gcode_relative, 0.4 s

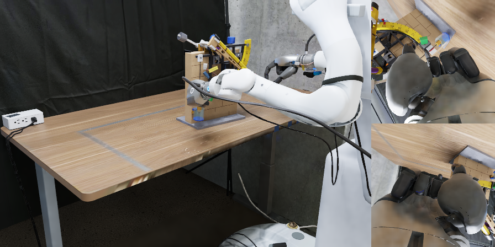R 371 -176 158, 42 -1 -91, -81 43 -39, 37, tips -83 -140 224, -79 -185 225, -38 -138 130, -17 -140 127, 0 -149 119. L 419 144 161, 24 -87 -43, 82 42 -39, 34, tips -57 149 219, -58 194 221, -22 149 125, -2 151 121, 15 158 110. Camera -520 1135 496, 69 -64 -32, -68 -73 0

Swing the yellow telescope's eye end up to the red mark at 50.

T1 G91 G1 X-0.9 Y0.1 Z-0.7 A0.1 B0.2 C0.1 S40.0
T2 G91 G1 X0.0 Y0.0 Z0.0 A0.0 B0.0 C0.0 S33.0
